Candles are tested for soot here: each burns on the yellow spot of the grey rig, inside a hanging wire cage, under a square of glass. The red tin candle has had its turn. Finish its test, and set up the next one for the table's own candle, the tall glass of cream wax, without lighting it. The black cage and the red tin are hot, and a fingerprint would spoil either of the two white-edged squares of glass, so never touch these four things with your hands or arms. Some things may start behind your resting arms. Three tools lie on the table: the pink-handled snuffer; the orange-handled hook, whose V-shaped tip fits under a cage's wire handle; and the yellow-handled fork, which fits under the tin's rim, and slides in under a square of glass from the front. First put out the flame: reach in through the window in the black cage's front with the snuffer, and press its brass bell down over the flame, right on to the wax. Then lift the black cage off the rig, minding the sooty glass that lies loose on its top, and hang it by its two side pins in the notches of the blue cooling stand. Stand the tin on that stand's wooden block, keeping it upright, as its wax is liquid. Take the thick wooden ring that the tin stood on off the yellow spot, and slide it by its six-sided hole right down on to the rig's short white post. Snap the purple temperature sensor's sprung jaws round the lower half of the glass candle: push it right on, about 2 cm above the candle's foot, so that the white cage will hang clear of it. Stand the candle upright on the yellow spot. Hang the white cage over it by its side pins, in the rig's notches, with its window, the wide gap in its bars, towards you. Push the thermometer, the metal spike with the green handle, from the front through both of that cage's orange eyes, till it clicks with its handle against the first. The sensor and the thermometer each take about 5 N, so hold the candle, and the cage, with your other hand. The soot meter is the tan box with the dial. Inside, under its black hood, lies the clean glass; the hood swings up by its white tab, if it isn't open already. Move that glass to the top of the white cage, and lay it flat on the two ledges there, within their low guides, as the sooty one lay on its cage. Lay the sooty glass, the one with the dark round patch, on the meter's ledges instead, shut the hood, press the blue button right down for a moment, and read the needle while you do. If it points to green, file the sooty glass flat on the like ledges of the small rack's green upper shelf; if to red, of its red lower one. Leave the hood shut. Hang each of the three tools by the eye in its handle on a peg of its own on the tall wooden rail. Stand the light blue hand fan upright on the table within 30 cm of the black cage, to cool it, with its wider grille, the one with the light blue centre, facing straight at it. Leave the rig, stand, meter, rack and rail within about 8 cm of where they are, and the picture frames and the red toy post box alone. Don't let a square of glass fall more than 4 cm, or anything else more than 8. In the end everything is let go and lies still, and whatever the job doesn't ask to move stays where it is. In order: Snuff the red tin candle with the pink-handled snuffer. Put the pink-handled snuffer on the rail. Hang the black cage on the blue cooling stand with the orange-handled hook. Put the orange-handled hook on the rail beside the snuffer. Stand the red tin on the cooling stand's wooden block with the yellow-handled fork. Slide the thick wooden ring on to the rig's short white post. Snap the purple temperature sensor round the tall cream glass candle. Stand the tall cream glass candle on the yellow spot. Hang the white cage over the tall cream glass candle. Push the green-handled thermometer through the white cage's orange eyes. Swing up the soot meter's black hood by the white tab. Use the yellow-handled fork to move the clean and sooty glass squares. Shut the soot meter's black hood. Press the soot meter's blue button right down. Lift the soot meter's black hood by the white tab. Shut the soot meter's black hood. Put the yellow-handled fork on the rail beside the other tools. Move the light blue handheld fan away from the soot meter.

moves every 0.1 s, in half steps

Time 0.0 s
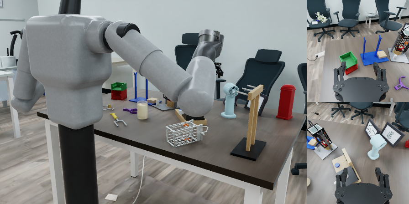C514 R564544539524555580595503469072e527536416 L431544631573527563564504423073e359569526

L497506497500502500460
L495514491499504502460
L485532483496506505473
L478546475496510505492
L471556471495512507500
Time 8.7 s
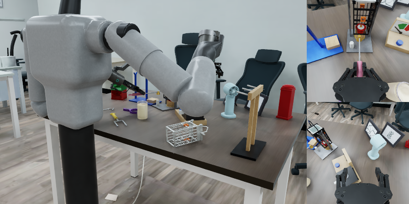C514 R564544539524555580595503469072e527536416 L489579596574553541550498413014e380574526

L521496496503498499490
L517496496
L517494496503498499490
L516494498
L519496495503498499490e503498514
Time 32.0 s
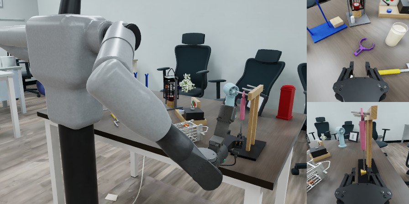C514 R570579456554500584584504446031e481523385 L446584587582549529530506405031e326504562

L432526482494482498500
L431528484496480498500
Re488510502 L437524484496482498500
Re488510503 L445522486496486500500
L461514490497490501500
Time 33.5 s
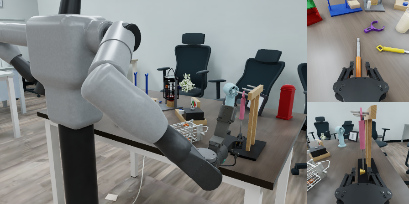C514 R570579455554500584584504446031e479525385 L422592581575548545551500414031e320499553

L494502500
hold
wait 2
L501504503
L505508504
L511518509
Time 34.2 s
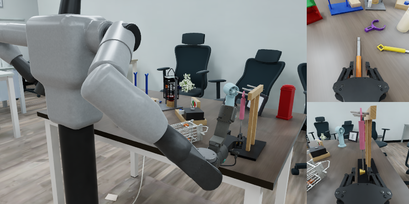C514 R570579455554500584584504446031e479525386 L423593582575549545551500414031e321499554

L516522513
L514514508
L512512507
L511514509
L511514509
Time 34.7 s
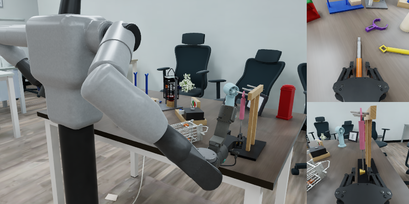C514 R570579455554500584584504446031e479525386 L426597584575549545551500414031e324503560

L510512508
L506508507
L506506507
L508508508
L508508506
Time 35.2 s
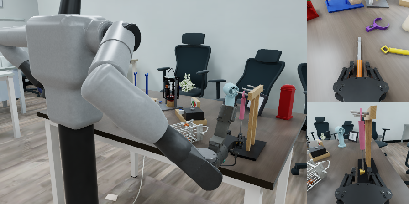C514 R570579455554500584584504446031e479525386 L428599585575549545551500414031e327505563

L505506504
L502504505
L500504504502500501469
L501502503502500501469
L502500501500500500482
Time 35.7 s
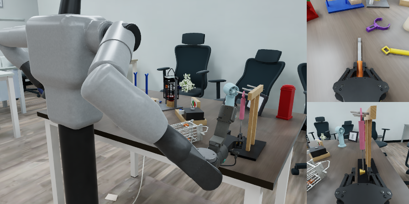C514 R570579455554500584584504446031e479525386 L428600586575549545551501414014e327506564

L500500500500500500488
L500500500500500500488
L500500500500500500488
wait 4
L500496500
L500490500
L506474502
L513460505503502499490
L532448511505504498490
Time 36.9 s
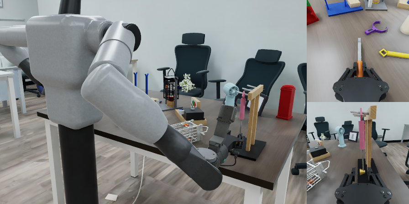C514 R570579455554500584584504446031e479525386 L430595585575549544550501414014e325504561

L548442514507508499490
L561444515509510495490
L564454518509508495490
L564462514508508497490
L565460515508508497490
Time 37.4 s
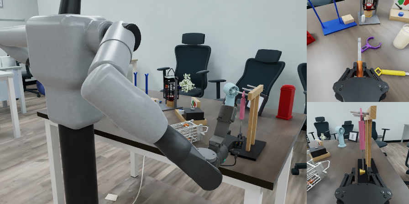C514 R570579455554500584584504446031e479525386 L444584589579545542544506410014e328505564

L567460515506506496490
L570458514506506496490
L546472509503504497490
L545472512
L554470516501500503490e527518524
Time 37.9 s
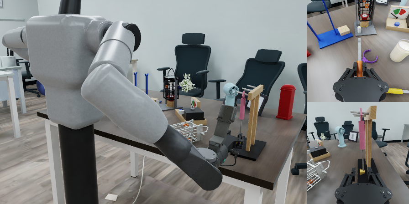C514 R570579455554500584584504446031e479525386 L458577591580544540542507409014e335507571

L569456516e536520528
L544470510
L542472509498498499490
L552468515497494503490
L569454516497496501490
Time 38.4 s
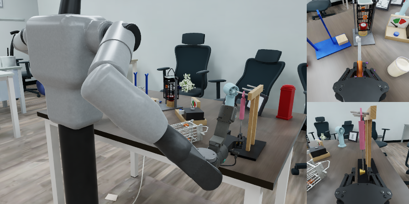C514 R570579455554500584584504446031e479525386 L471570594578547541544505410014e344510578

L546466510
L545466512501498498490
L555466514497494501490
L568454513499494502490
L546466510
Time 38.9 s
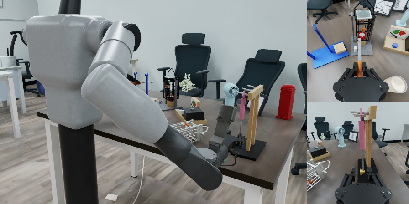C514 R570579455554500584584504446031e479525386 L483563596576549543547504412014e357511585

L546466510500498500490
L550468515497496503490
L557458513498496499490e552506515
L540468513e537510509
L532478507498498499490
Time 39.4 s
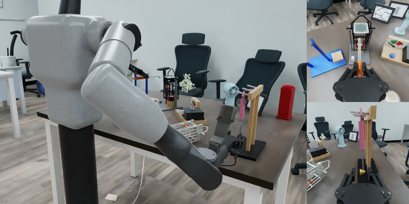C514 R570579455554500584584504446031e479525386 L494556598574551543549502413014e367511588

L527484507
L527480507500498500490
L520484509
L517484505
L513488505500498500490
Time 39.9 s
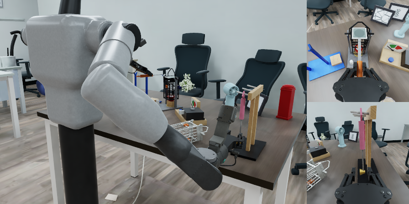C514 R570579455554500584584504446031e479525386 L499554599573552544550501414014e373511589

L513488505
L515486506500498500490
L515486506
L511490505
L505494504
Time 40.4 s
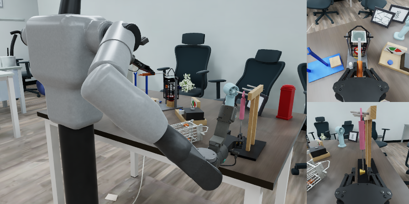C514 R570579455554500584584504446031e479525386 L502552600573553544551501414014e375511590

L501496503
L502496501
L502496501
L502496501
L501496503
L501496503
L501496503
L501496503
L501496503
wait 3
L504500502
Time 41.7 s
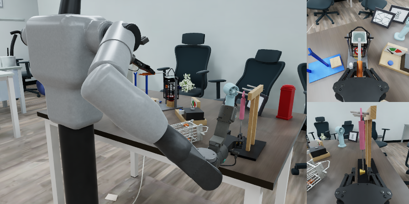C514 R570579455554500584584504446031e479525386 L502551600573552544552501414014e376510590

L507500503
L518500510
L526498515
L531496519
L531494519
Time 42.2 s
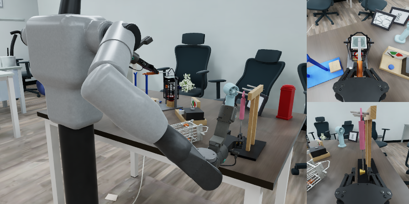C514 R570579455554500584584504446031e479525386 L507551604573552544551501414014e380510590

L524488515
L517484511498498499490
L508480506
L504478502
L502480501
